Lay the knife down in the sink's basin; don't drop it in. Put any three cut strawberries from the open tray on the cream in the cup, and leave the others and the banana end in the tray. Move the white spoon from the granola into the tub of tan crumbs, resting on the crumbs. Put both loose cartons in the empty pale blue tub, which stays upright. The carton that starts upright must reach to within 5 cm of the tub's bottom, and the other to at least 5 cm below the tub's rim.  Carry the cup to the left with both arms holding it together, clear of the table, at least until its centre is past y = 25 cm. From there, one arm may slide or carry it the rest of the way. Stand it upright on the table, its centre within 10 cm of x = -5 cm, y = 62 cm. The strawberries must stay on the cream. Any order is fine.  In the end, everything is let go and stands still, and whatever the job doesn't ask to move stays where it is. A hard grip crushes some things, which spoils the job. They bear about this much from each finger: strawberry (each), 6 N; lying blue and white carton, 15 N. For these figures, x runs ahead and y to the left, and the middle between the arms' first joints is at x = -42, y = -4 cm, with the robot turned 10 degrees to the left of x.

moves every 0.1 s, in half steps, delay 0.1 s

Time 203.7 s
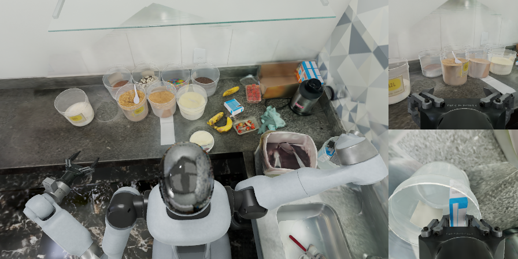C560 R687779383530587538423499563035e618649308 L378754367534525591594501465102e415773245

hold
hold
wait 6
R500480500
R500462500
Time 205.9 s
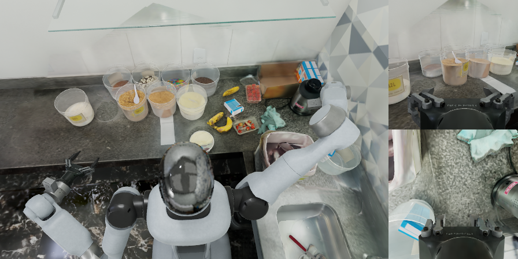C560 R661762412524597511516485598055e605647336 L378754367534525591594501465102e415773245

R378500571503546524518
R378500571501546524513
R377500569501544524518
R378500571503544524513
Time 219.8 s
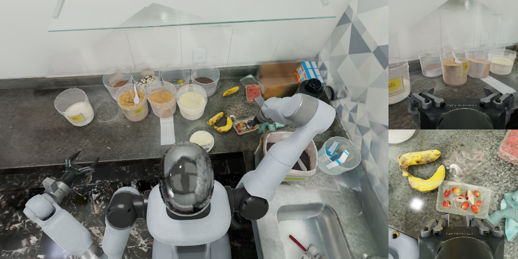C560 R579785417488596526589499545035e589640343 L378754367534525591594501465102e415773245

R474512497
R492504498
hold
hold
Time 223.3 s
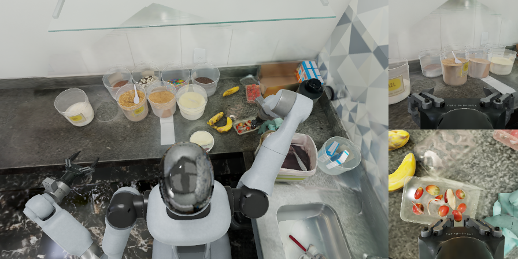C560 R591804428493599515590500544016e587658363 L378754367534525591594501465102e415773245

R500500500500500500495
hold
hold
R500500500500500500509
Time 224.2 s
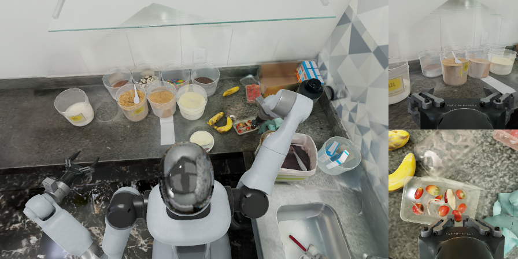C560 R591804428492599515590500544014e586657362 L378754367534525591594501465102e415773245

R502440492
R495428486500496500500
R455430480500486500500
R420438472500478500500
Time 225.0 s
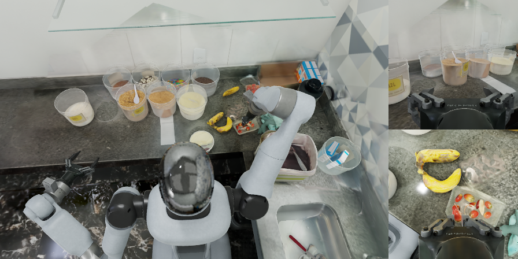C560 R569782419489599512577500563014e577640350 L378754367534525591594501465102e415773245

R382476462500468500500
R382484462500468500500e491486484
R384494460500466500500e502496492
R380498460500468502500
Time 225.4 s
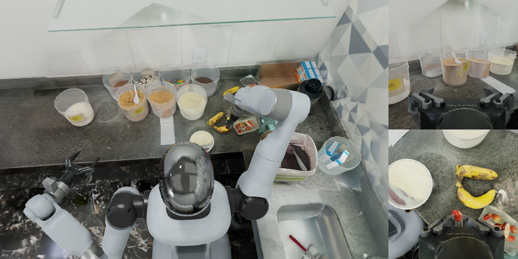C560 R543777411487599509559500581014e569635347 L378754367534525591594501465102e415773245

R384506458500468500500
R386510458500468500500e485508517
R396510461500470500500e497514522
R402508465500474502500
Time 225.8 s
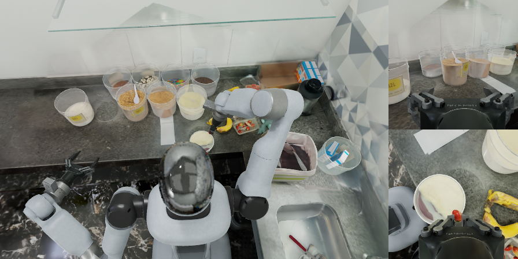C560 R520779403485599506540500592014e565636349 L378754367534525591594501465102e415773245

R431506476500480500500
R455504482500486500500e503512516
R480502493e517512511
R490500499
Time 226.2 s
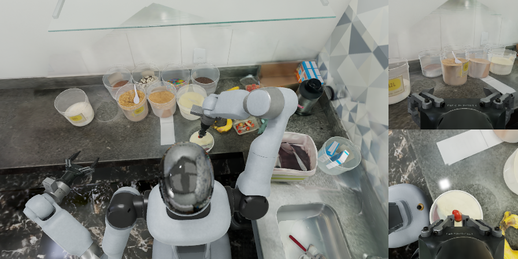C560 R510780399484599505530500595014e564637352 L378754367534525591594501465102e415773245

hold
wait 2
R500512500
R502526500
R502536498
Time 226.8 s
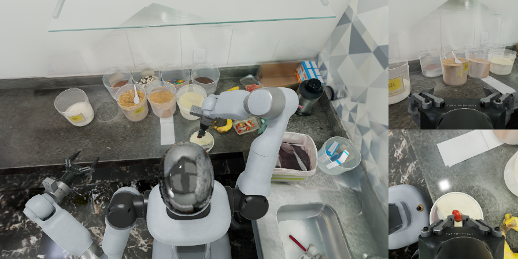C560 R510782399484599505530500595014e565640354 L378754367534525591594501465102e415773245

R502542498e514530531
R502538498e518532529
R498528496
R498522500
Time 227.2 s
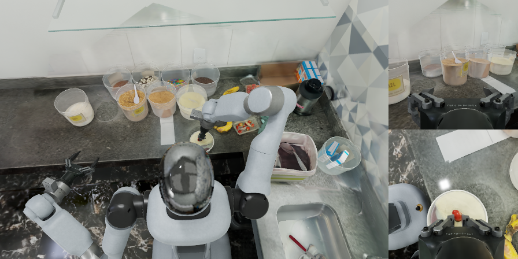C560 R511789399484599505530500595014e566644359 L378754367534525591594501465102e415773245

R498520502
R498512502500500500516
R500504502500500500516e508508506
R500500504500500500511e510506503
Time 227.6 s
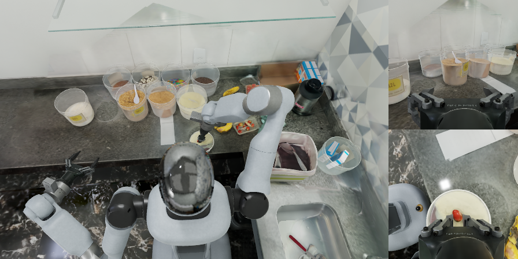C560 R510792399484599504530500595023e566646361 L378754367534525591594501465102e415773245

hold
hold
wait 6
R500484500
R500468500
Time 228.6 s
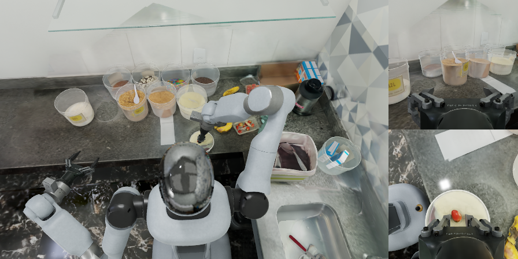C560 R510791399484599504530501595029e568645360 L378754367534525591594501465102e415773245

R510444505
R520428507
R562446527502500496500
R598472543502498494500
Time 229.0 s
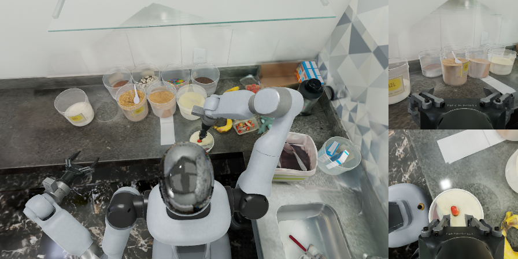C560 R516780401485599504528500596029e572641354 L378754367534525591594501465102e415773245

R617486550500500496509
R615488552500500496509e523498487
R617494552500500494507e516500493
R619496552500500494500
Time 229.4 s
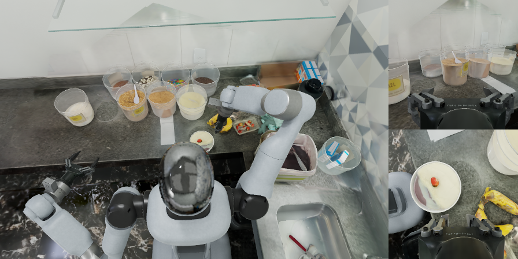C560 R536778409488599503526500597037e578641351 L378754367534525591594501465102e415773245

R615502550500500496500
R615508548500500496500
R613514546500500494500
R613518546500500494500
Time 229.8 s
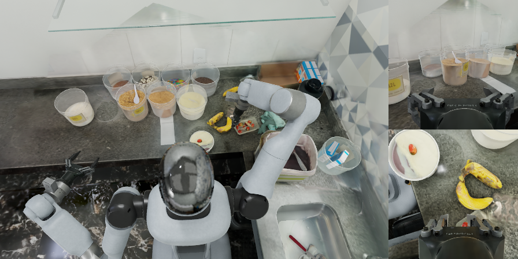C560 R563779420493600502524500597038e583645353 L378754367534525591594501465102e415773245

R609522544498498496500
R609526546500498496500
R600528543500500494500
R590526535
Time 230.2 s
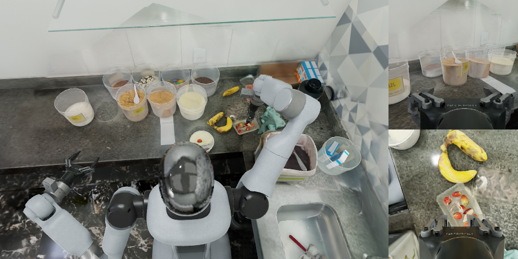C560 R581783427495600501522500598038e587651357 L378754367534525591594501465102e415773245

R566518527500500496500
R547512520
R519506509
R508502502
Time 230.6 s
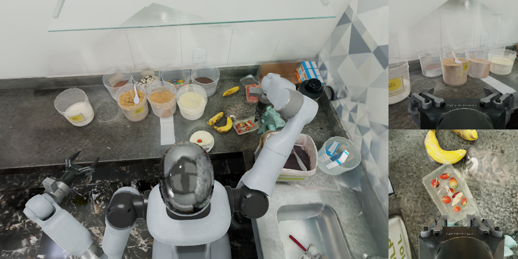C560 R593786432497600500522500598038e589657361 L378754367534525591594501465102e415773245

hold
hold
R500516500500502494495
R498532500497506488495
R492554494493510484495
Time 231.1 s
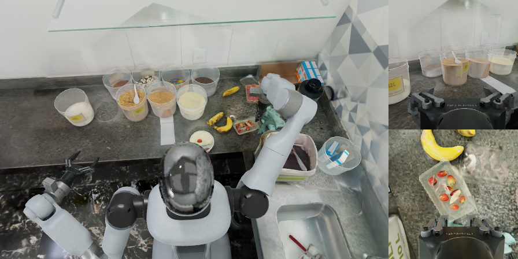C560 R594789432502600500525500597035e587658363 L378754367534525591594501465102e415773245

R490566497493512480495
R494558498497506486495
R496546498
R502536496
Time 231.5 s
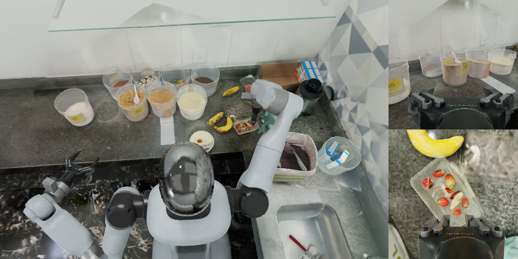C560 R593799432511599497529499596030e582663369 L378754367534525591594501465102e415773245

R502534496
R502518500500502500495
R500506502500502500495
R498500504500500500495
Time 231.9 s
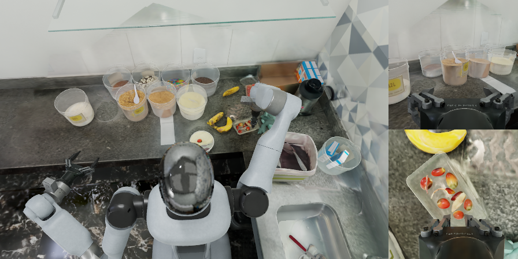C560 R594804431511599497530500595026e582666370 L378754367534525591594501465102e415773245

R498500500500500500495
R498500500500500500495
R498500500500500500495
R498500502500500500495
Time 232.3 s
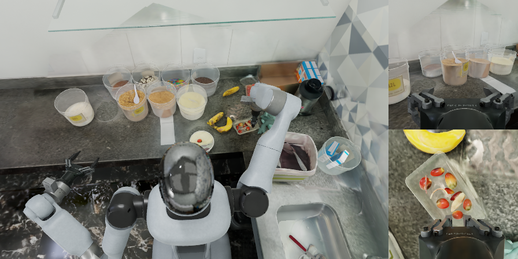C560 R594804431511599497530500595021e582666370 L378754367534525591594501465102e415773245

R498500500500500500495
hold
hold
hold
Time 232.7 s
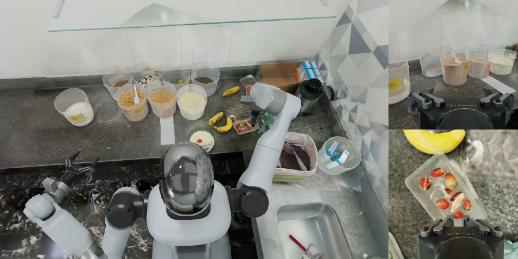C560 R593804431511599497530500595017e582666370 L378754367534525591594501465102e415773245

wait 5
R498482502
R496466502
R492444502
R492434498
R461432486500490502500
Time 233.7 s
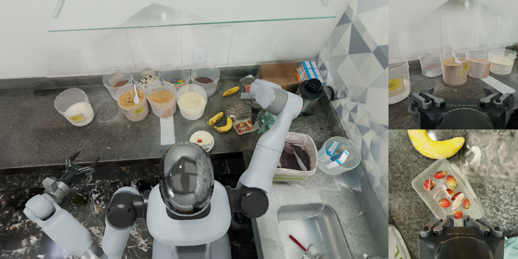C560 R592796432511599497530500595017e581661368 L378754367534525591594501465102e415773245

R434436469500480504500
R405444455500474506500
R397450451500472504500
R393460450500470504500e496458460
